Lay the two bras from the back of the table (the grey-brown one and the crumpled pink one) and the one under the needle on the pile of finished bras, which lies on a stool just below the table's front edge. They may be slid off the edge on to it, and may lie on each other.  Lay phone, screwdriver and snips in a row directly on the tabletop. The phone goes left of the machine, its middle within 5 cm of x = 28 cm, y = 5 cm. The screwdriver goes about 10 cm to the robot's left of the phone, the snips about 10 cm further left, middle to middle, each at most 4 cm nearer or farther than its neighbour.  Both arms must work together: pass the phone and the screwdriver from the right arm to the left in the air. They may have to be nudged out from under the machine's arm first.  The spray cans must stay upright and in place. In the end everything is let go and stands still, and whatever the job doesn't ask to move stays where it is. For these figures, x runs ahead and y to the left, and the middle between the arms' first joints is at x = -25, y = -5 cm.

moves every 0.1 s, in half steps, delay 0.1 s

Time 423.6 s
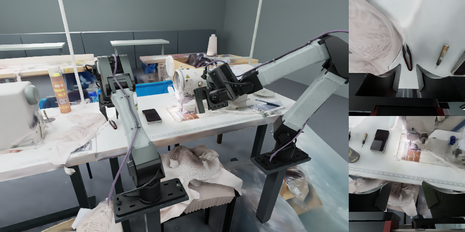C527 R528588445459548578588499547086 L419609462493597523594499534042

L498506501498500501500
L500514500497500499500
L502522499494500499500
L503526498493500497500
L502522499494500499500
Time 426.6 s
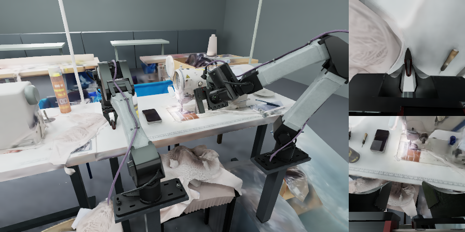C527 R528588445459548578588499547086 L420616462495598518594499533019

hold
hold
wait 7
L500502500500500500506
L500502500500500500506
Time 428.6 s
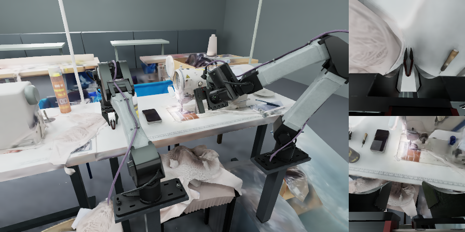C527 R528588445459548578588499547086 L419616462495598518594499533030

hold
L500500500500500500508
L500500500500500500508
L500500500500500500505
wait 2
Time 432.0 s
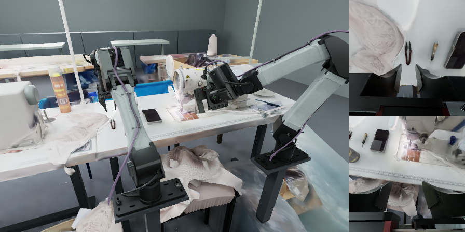C527 R528588445459548578588499547086 L419597463489594532594499533038

L500508500
L500506500
L500508500
L500506500
L500506500
L500506500
L500506500
L500506500
L500506500
L500506500
L500506500
L500506500
L495504496500498500492
L493502493502498499492
L480496479506496501494
L470490467507492503500
L456472449515490505500
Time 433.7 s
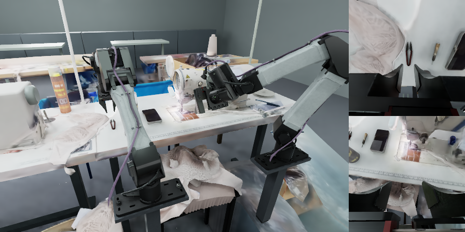C527 R528588445459548578588499547086 L418600461490595531594499534030

L447440446526488512500
L457426442536492515500
L468426445541494519500
L489444448542500521500
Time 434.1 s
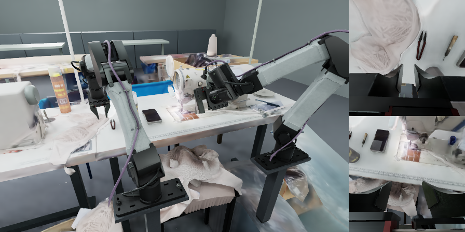C527 R528588445459548578588499547086 L412599448486593534591498542030

L501456450542504521500
L507464451544506522500
L506462449546506525500
L497458473541506524500
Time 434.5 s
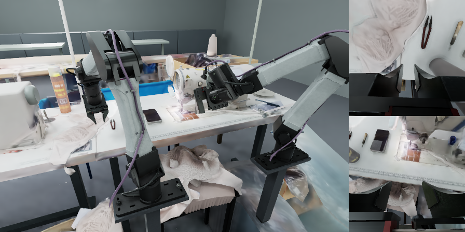C527 R528588445459548578588499547086 L415599434481587546590497543030

L502458477542508526500
L509462473546510525500
L512472471536508520500
L516470473540510522500
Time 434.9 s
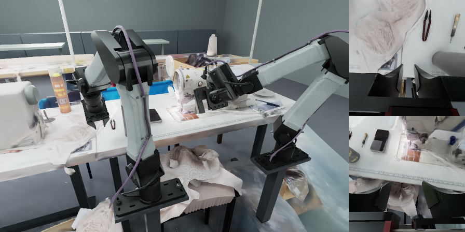C527 R528588445459548578588499547086 L418599425476578558590496543030

L520468483546514525500
L537482469548516524500
L538480474549518526500
L536474494548522527500
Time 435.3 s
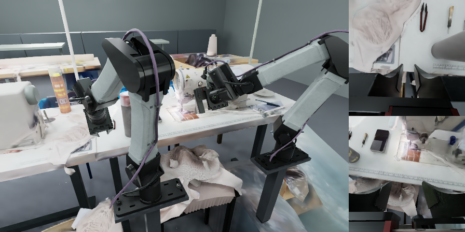C527 R528588445459548578588499547086 L423602417474569568591494540030

L538474507548524527500
L536474520542526526500
L536476524538526523500
L534472531534524521500
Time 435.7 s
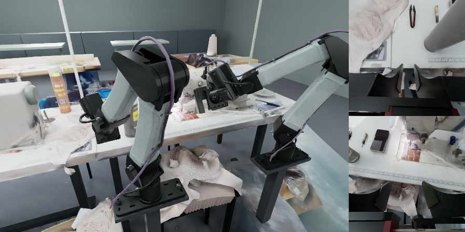C527 R528588445459548578588499547086 L432606413477554581595493531030

L533474534532524520500
L533478534528522518500
L535486533526522515500
L532488529522520512500
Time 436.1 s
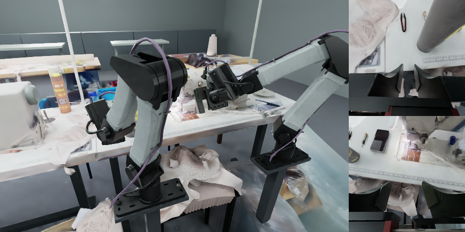C527 R528588445459548578588499547086 L437607416482544588597495522030

L529488527521516511500
L527484528520514509500
L526486526519514507500
L525488525519512507500
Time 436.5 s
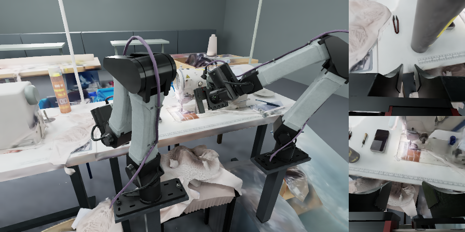C527 R528588445459548578588499547086 L441609418488539591599496515030

L524488523518512505500
L523488521518512505500
L521484522518510505500
L520484521516510507500
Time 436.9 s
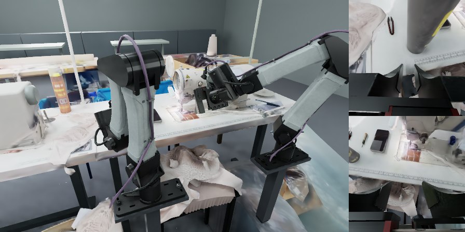C527 R528588445459548578588499547086 L443612421491537593599496511030

L522484519516510507500
L517482515515508505500
L517484513512508504500
L517484513512508504500
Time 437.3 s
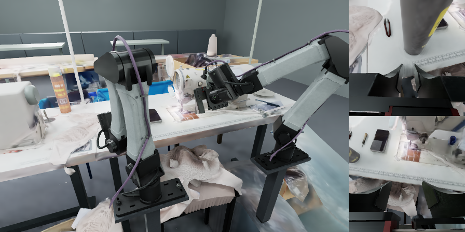C527 R528588445459548578588499547086 L445613422493534594600497508030

L519486512512508504500
L520490509511508503500
L517486508510506501500
L514482508510506501500
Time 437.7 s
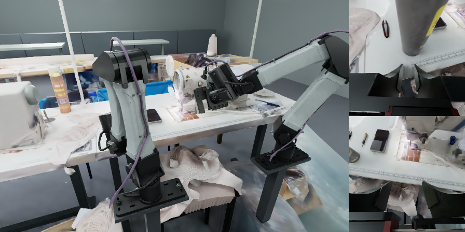C527 R528588445459548578588499547086 L446613423495532595600498506030

L513482506508504502500
L512484504508504502500
L512486504506504501500
L511488503506504501500
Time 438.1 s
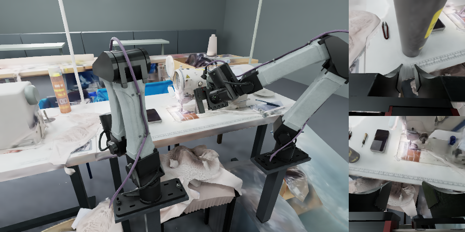C527 R528588445459548578588499547086 L446612424495531595600498505030

L510490501
L506490501
L504490502
L501492502
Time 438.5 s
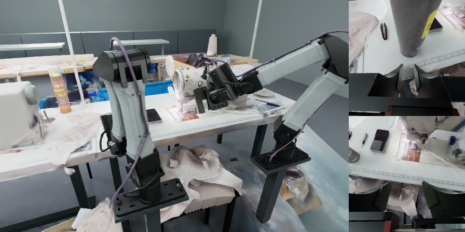C527 R528588445459548578588499547086 L447612424497530595600498504030

L501494502
L498494501
L498494501
hold
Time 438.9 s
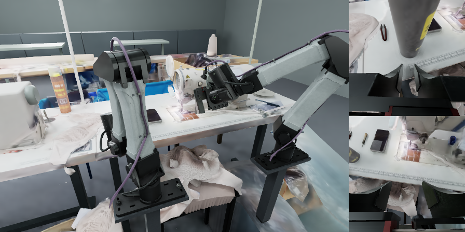C527 R528588445459548578588499547086 L448611424497529596600498504030

hold
L499504498
L499504498
L500504500
L499504498
L499504498
L499504498
L499504498
L499504498
L499504498
L499504498
L499504503
L500504507
L501506516502498499500
L502506525
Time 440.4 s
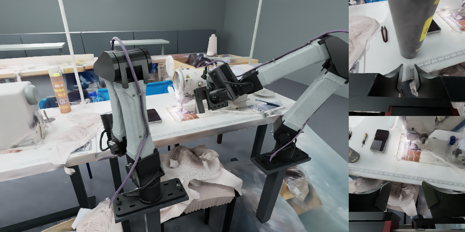C527 R528588445459548578588499547086 L447611425497528596600499503030

L498504534
L484492543508494505500
L477484543511494507500
L478486537510492505500
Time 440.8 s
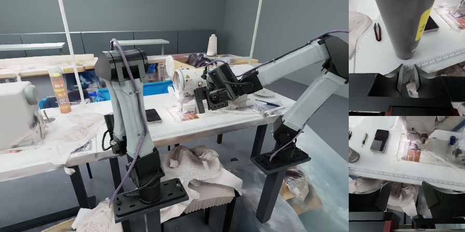C527 R528588445459548578588499547086 L450614427501530595600496501030

L482484532509492506500
L483484529509494506500
L482486528509494506500
L481488526508492505500
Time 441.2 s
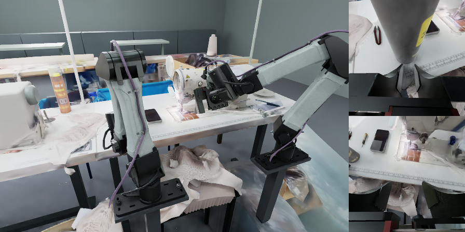C527 R528588445459548578588499547086 L450613430500529596600496501030

L482488528508492505500
L483486529508494505500
L483488529508494505500
L483488529508494505500
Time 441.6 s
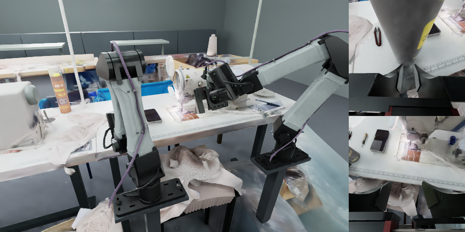C527 R528588445459548578588499547086 L450614432500528596600496501030

L485488526506494506500
L485486526508494505500
L486486523508494505500
L484486524508494505500
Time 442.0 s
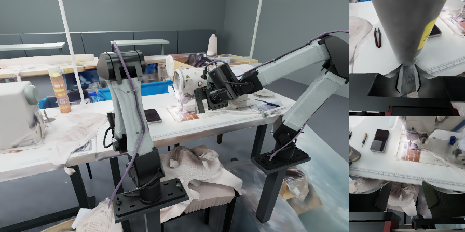C527 R528588445459548578588499547086 L449614433499528596600497502030

L485486521508494505500
L485486521508496505500
L487486520506496506500
L486486518506496506500
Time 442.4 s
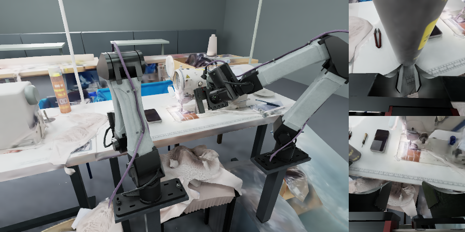C527 R528588445459548578588499547086 L449614434499528596600496502030

L487488517505496504500
L487488517505496504500
L490490514505496504500
L494494509
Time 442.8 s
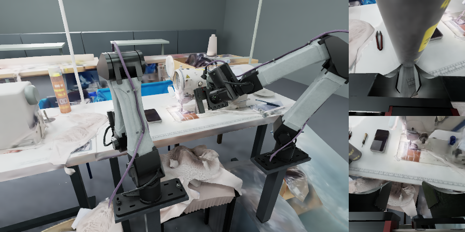C527 R528588445459548578588499547086 L448613435498527596600497502030

L495498503
L497496502
L497496502
L497496502
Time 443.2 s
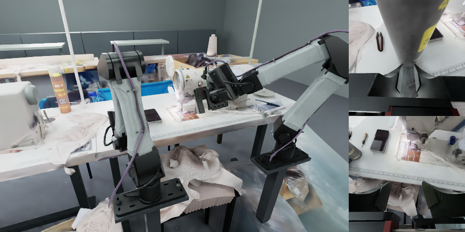C527 R528588445459548578588499547086 L448612436498526597600498503030

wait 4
L500498493
L500496486
L501496471500500500500
L502496458497500499500
L506496456
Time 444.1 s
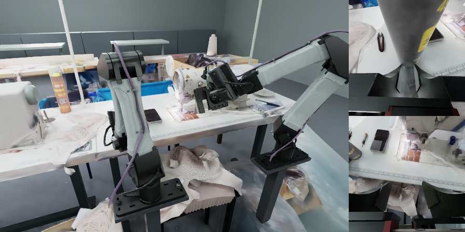C527 R528588445459548578588499547086 L447612436496525597600498504030

L509494459
L516502462494506499500
L519510459491508496500
L521512461491508496500
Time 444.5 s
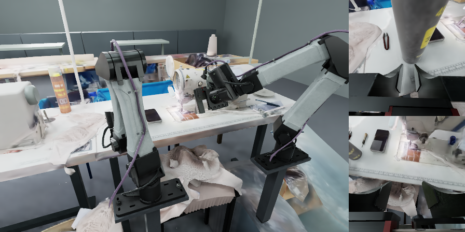C527 R528588445459548578588499547086 L446609432494523597600499507030

L522516463490508495500
L522524460488508496500
L524524459487508494500
L523522462490508495500
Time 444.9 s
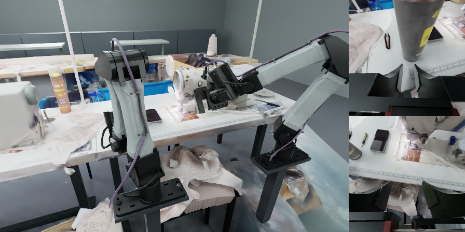C527 R528588445459548578588499547086 L446608430494523597600500507030

L522520467490508495500
L522522472490508495500
L523520476490508495500
L521520477490506495500
